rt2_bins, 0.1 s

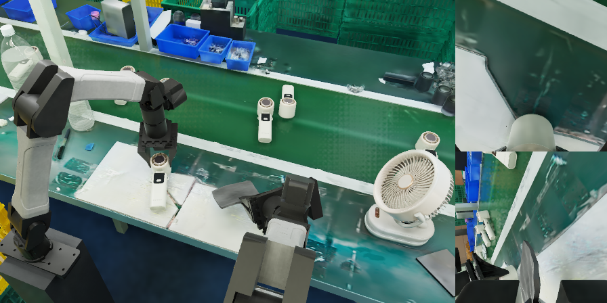R 259 -147 86, 66 55 -51, -35 -37 -86, 6. L 331 124 41, 10 6 -99, 40 -92 -1, 51. Camera -269 -307 811, 66 25 -71, 35 -94 0

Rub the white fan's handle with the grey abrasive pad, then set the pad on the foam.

0 126 128 131 127 128 128 255 128 128 128 128 128 128 217
